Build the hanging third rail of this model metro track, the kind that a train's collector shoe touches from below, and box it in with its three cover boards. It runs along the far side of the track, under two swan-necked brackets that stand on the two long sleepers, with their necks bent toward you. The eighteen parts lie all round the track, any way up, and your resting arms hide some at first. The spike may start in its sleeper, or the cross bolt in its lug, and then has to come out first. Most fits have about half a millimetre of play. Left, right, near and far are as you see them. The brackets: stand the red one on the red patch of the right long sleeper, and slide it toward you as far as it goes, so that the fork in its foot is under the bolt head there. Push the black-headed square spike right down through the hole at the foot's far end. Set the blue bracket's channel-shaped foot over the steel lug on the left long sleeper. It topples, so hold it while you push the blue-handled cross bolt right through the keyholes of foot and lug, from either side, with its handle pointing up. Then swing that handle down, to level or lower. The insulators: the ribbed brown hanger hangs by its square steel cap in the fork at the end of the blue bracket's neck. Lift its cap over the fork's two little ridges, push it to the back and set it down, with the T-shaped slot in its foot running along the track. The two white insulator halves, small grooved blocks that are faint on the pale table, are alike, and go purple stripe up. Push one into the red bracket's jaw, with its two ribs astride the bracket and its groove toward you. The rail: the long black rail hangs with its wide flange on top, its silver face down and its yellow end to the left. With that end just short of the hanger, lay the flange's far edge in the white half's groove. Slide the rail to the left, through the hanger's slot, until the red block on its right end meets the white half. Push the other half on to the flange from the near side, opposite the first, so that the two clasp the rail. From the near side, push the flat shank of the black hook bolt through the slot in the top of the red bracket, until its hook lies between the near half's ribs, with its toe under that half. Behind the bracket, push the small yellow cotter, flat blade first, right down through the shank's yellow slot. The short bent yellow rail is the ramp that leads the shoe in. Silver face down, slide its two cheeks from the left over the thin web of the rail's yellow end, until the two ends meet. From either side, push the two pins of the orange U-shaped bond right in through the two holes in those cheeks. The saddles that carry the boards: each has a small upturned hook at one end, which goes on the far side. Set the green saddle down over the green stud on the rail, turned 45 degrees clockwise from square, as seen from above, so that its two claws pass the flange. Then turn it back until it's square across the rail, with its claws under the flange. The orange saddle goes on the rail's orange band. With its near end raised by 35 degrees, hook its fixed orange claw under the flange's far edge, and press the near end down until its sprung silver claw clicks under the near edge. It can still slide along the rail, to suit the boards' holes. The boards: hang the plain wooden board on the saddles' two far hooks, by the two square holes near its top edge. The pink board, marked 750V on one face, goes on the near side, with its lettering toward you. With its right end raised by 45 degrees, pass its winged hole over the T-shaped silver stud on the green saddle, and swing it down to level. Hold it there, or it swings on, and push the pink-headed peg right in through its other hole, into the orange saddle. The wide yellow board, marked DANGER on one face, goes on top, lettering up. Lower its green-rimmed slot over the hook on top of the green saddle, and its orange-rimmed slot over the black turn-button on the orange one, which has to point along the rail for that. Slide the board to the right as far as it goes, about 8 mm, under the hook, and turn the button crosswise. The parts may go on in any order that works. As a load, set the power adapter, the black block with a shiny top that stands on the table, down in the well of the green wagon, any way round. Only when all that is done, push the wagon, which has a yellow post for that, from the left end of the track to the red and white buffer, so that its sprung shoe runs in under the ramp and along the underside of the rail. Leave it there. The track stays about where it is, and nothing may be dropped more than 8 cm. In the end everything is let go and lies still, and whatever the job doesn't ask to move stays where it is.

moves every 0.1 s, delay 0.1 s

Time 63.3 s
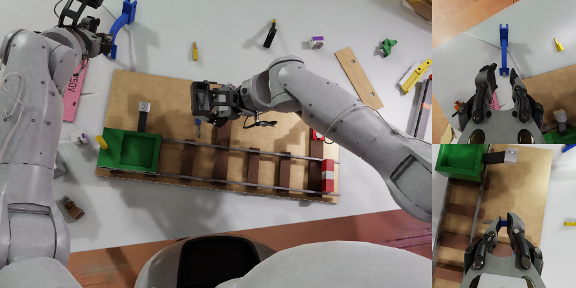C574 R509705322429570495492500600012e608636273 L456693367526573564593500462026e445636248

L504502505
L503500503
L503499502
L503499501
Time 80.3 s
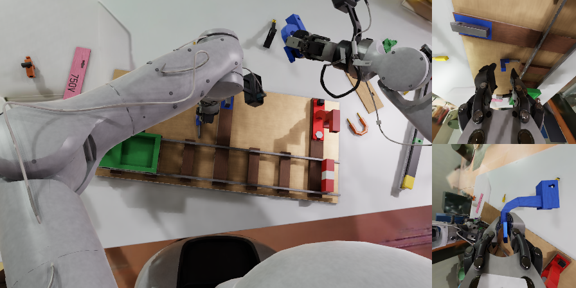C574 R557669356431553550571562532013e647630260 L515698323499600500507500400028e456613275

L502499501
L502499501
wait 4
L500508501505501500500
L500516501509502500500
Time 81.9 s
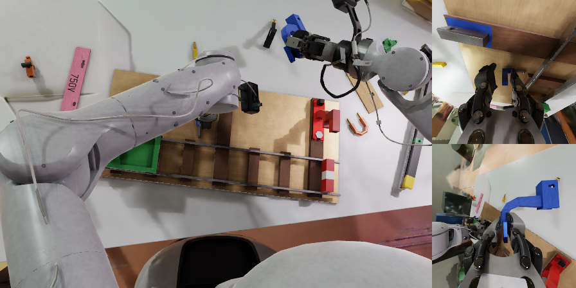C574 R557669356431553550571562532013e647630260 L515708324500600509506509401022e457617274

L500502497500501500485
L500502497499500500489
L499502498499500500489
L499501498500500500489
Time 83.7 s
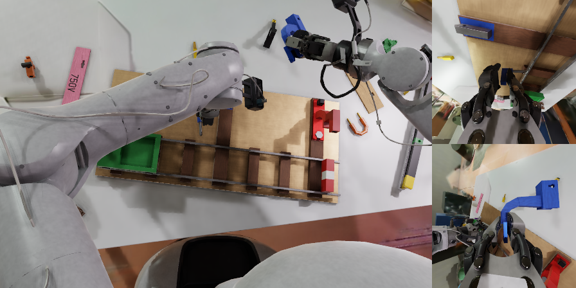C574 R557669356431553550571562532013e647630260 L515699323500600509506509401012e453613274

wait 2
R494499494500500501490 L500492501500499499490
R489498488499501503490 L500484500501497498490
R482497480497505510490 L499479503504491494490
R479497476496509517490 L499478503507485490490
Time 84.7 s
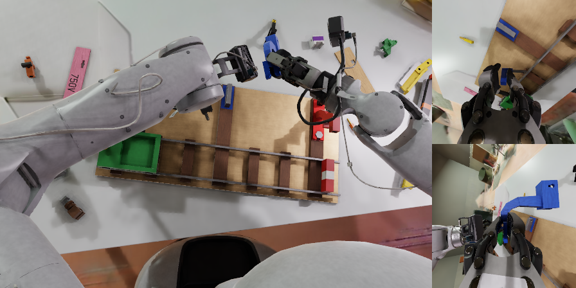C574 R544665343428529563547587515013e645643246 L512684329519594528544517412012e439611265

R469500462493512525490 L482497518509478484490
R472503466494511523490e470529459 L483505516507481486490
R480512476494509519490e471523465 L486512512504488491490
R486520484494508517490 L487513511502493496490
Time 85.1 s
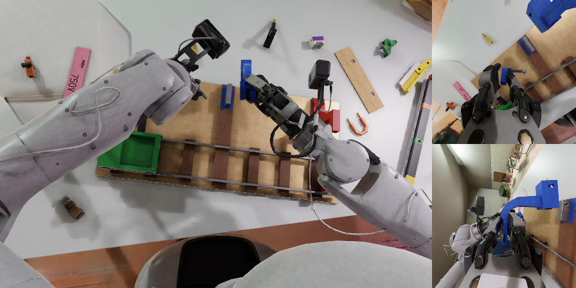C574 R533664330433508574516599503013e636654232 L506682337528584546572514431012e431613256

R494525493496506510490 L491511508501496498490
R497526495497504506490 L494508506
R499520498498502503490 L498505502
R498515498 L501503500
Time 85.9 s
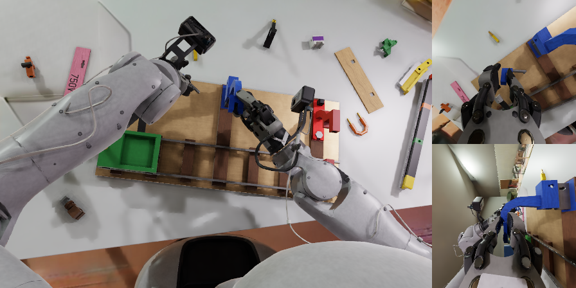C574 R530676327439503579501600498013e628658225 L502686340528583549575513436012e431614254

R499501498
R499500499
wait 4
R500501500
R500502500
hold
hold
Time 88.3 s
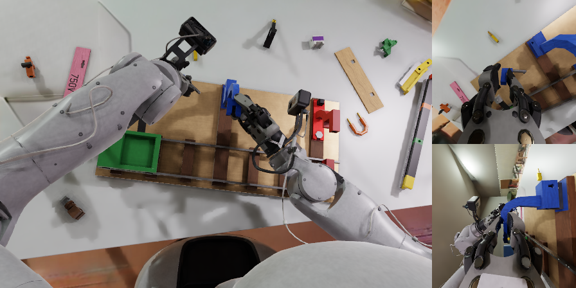C574 R530680327439502579501600498013e626659225 L502686340528583549575512435012e431614254

R500509499499499499490
R500508499
R500502500
hold
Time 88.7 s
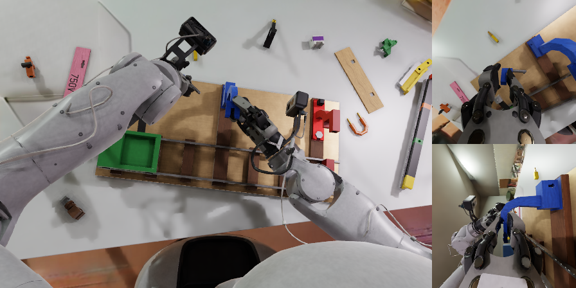C574 R530682327438503578502600497013e626659225 L502686340528583549575512435012e432615255

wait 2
L501507503499499500490
L502513506497498501490
L501517507492492503490
L501516508488486504490
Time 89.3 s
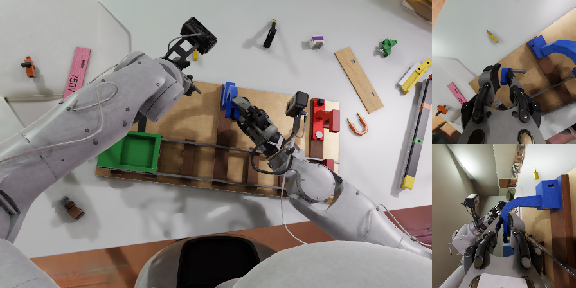C574 R530682327438503578502600497013e626659225 L502690341525585546577511438012e435616257

L504515511484482504490
L504517512481479505490
L507516512481478506490
L510515510481478506490
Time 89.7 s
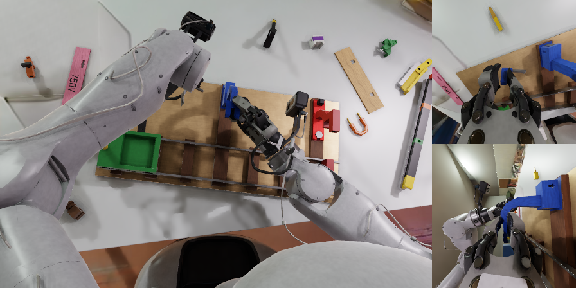C574 R530682327438503578502600497013e626659225 L503698344507596528591505460012e450619268

L514511506483481505490
L516506503485483505490
L517504502491488503490
L517502501495493502490
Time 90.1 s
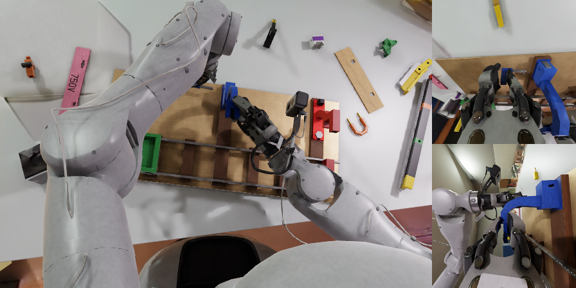C574 R530682327438503578502600497013e626659225 L511703345495600504599505485012e473618278

L511502499497497501490
L509501500
L503500501
hold
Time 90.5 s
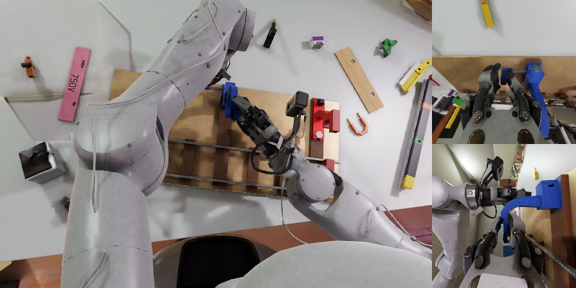C574 R530682327438503578502600497013e626659225 L515704345494600501599506487012e480618279

hold
hold
hold
hold
hold
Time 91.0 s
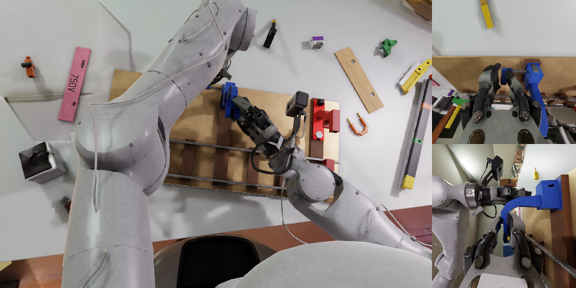C574 R530682327438503578502600497013e626659225 L515703345494600501599506487012e481618279

hold
R501500501 L501500500
L501499500
L501499500
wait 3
L501500499
hold
L502500499
L503501499
L505501499
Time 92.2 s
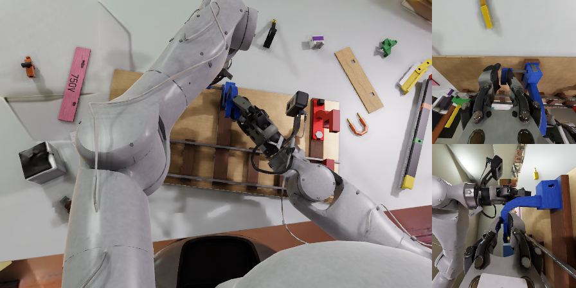C574 R530682327438503578502600497013e626659225 L515703345494600501599506488012e481618279

L506500499
L505500499
L505500499
L504501500e500496502
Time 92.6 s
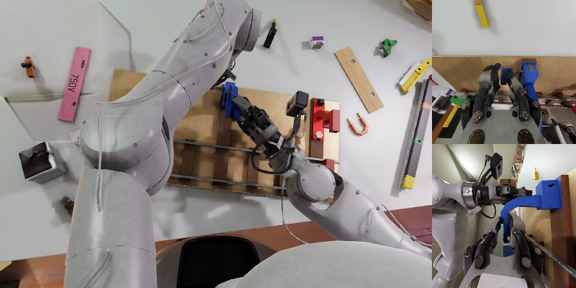C574 R530682327438503578502600497013e626659225 L517703345494600501599506488012e482617279

L503501500e499496502
hold
hold
hold
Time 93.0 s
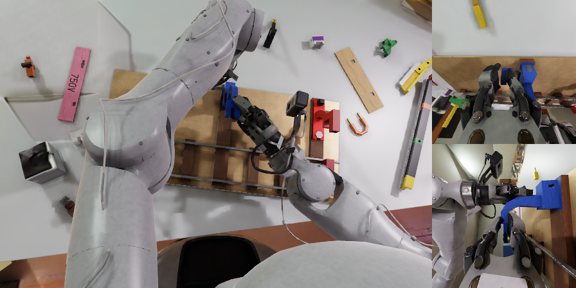C574 R530682327438503578502600497013e626659225 L518703345494600501599506487012e483616280

hold
L501500499500499499490
L503500499
L505501499
L507500499
L507500499
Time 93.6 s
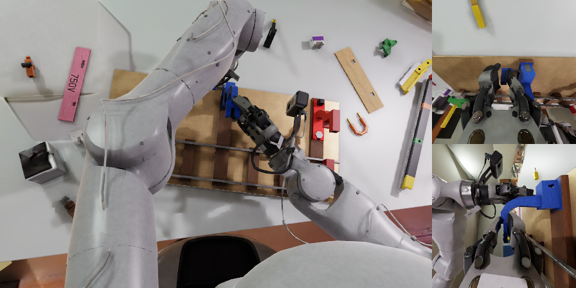C574 R530682327438503578502600497013e626659225 L519703344495600501599505488012e483617280

L504500499
L502500499
hold
hold
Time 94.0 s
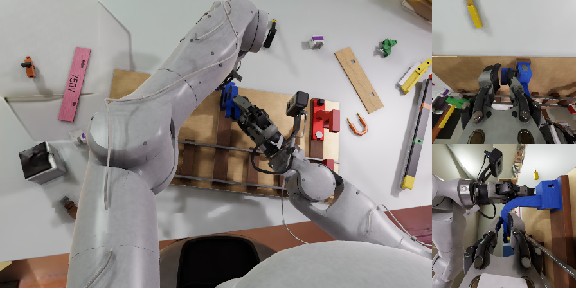C574 R530682327438503578502600497013e626659225 L520703344495600501599505488012e484617280

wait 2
L503500500
L504500499
L505500499
L505500499
L506500499
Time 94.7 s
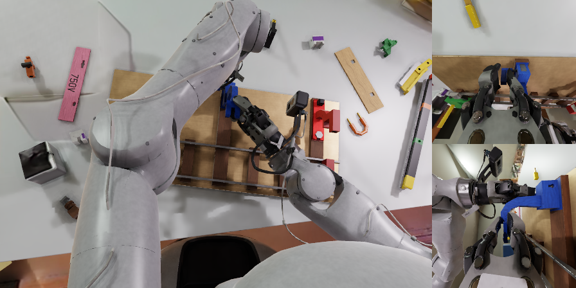C574 R530682327438503578502600497013e626659225 L521703344495600501599505489012e485617280

L508500499
L509500499
L507500499
L504500499
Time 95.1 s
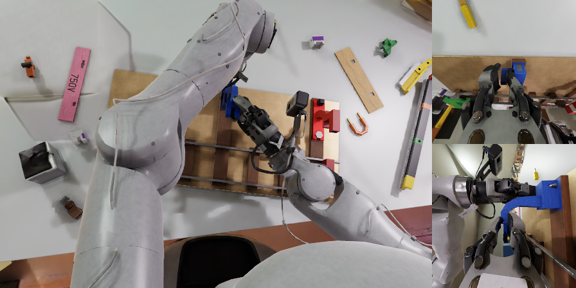C574 R530682327438503579502600497013e626659225 L523703344495600501599505488012e486616280

L502500500e501495502
Le500495502
hold
hold
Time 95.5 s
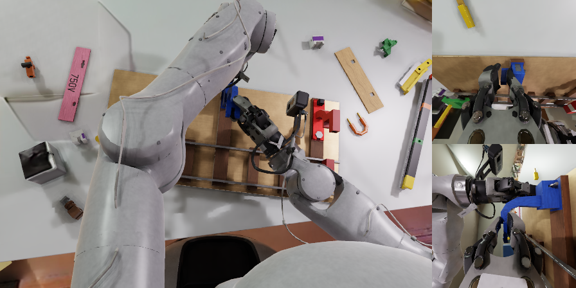C574 R530682327438503579502600497013e626659225 L524703344495600501599505489012e487615280

hold
hold
hold
L501500502500500500507
L501501504
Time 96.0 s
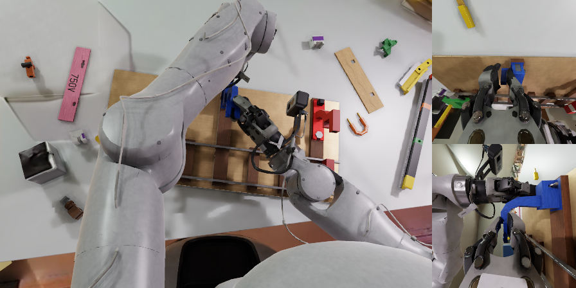C574 R530682327438503579502600497013e626659225 L524703344495600501599505488012e487615280

L501502506502500500500
L502502508504500500500
L502503509505500499500
L502504508505500499507
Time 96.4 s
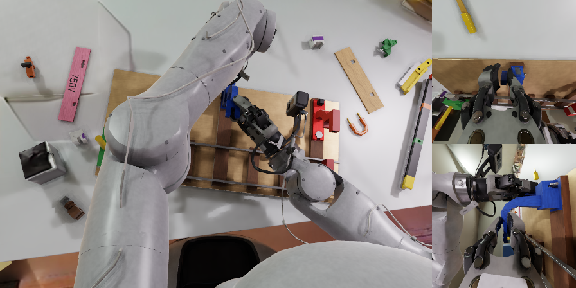C574 R530682327438503579502600497013e626659225 L524704347495600505599505489013e489615280

L501506507506500499500
L501507506506500499500
L501505502
L501505501502500500500
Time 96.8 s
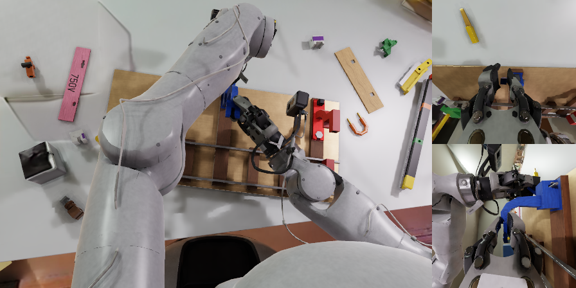C574 R530682327438503579502600497013e626659225 L524705349496599512599505489013e487617280

L501507502503500500500
L501507501503501499500
L501507500503500499500
L501508499503500499500
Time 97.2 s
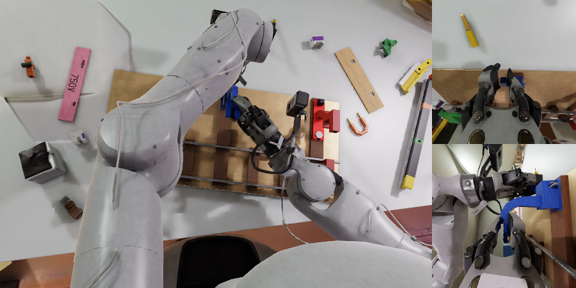C574 R530682327438503579502600497013e626659225 L525707351497598517599505489013e486618279

L501506498
L500504497
L500503497
L500503497
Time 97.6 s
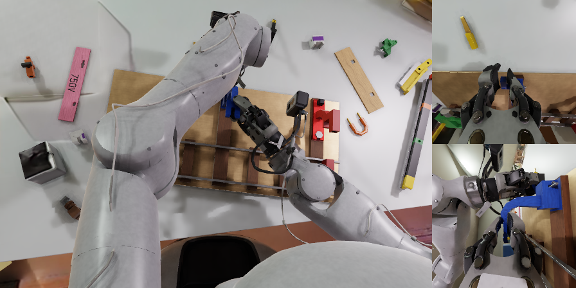C574 R530682327438503579502600497013e626659225 L525708351497598519599505489013e485619278

L500502497
L500502497
L501502498
L501502498
L501502498
L501501498
L501501498
L501501498
L501501498
L501501498
L501501498
L501501498
L501501498500500500516
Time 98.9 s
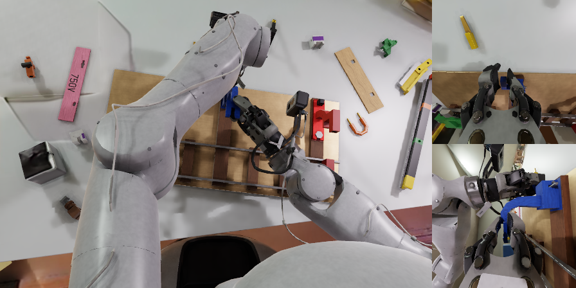C574 R530682327438503578502600497013e626659225 L525709351497598519599505489013e485619278

L501501498500500500516
L499500500500500500510
L497499503
L497498503
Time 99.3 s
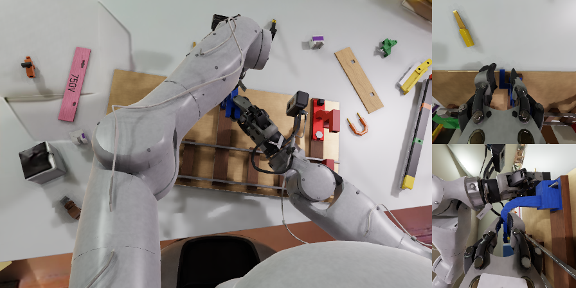C574 R530682327438503578502600497013e626659225 L525709350498598518599504488028e485620278

L499498503
L499498502
R500500500500500500516 L500496501
R500500500500500500516 L500494501
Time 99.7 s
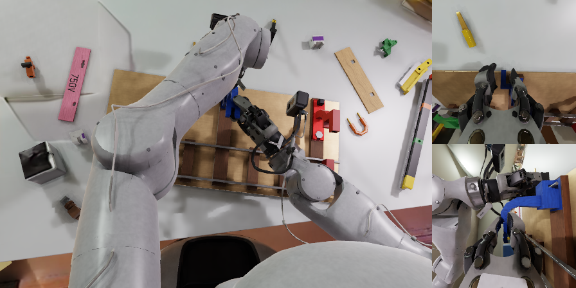C574 R530682327438503578502600497015e626659225 L525709350498598518599505489028e484619278

R501500498500500500512 L499488501
R503500496 L499484501
R507500492 L500480501
R509501491 L500481500
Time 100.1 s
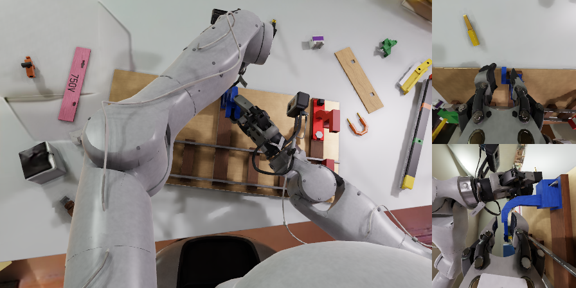C574 R531682326438503578502600497027e627659225 L525704350498598518599505489028e482618279

R508501492 L500483501
R505501496 L500490501
R505500495 L500496501
R507500494
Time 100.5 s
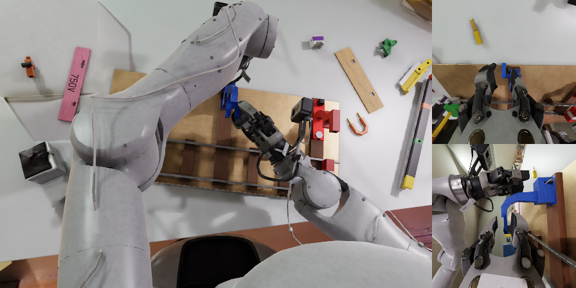C574 R533682323438503578502600497027e629658222 L525699350498598519599504489028e479616280

R507501494
R506501495
R506500495
R506500495
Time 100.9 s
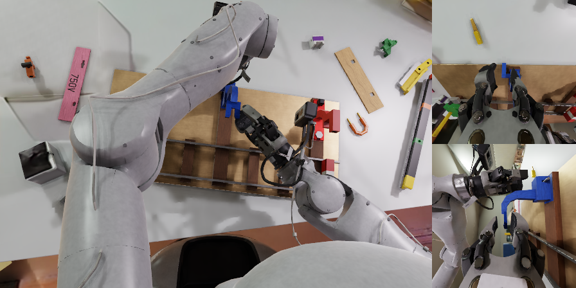C574 R535682320438503578502600497027e632657221 L525699350498598519599505489028e479616280

R506500495
R504500497
R502500499
hold
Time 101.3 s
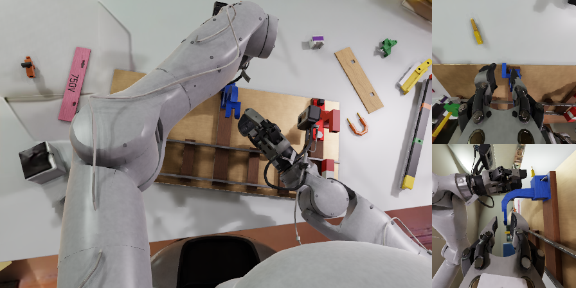C574 R536682319438503578502600497027e633657219 L525699350498598519599505489028e479615280

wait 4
L499493500
L499485500
L492481497499498500500
L486481494497497499500
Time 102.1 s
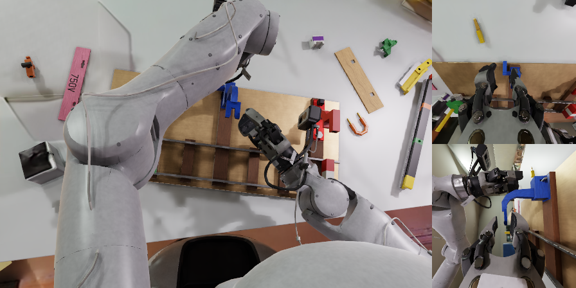C574 R536682319438503578502600497027e633657219 L524694349497598517599505490028e474614280

L472488489496495498500
L462493484495494498500
L451498479493493498507
L447501476493492498507
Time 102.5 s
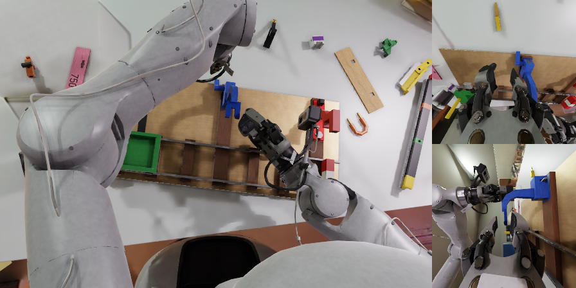C574 R536682319438503578502600497027e633657219 L511690345498599511600503497029e464612278

L444502475493492498507
L445502474492492498500
L445502474492492498506
L445502475492492497500
